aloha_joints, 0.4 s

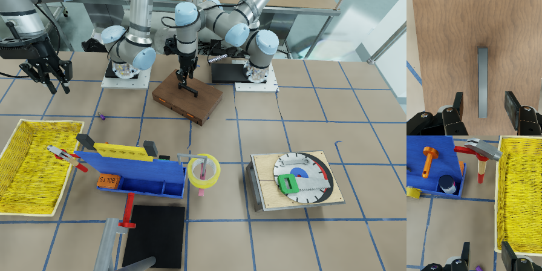R joints 55 -116 120 -111 -77 -38, 420 -427 314, 34 3 -94, 9 -100 0, 39. L joints -137 -87 -124 -58 91 75, 188 -19 146, 0 0 -100, -84 54 0, 50. Camera 860 13 813, -48 5 -87, 1 100 5
[-2.396, -1.521, -2.168, -1.021, 1.582, 1.313, 0.57, 0.968, -2.020, 2.088, -1.935, -1.343, -0.668, 0.45]

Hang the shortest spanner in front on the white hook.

[-2.343, -1.533, -2.146, -1.032, 1.571, 1.207, 0.58, 0.968, -2.020, 2.088, -1.935, -1.343, -0.668, 0.44]
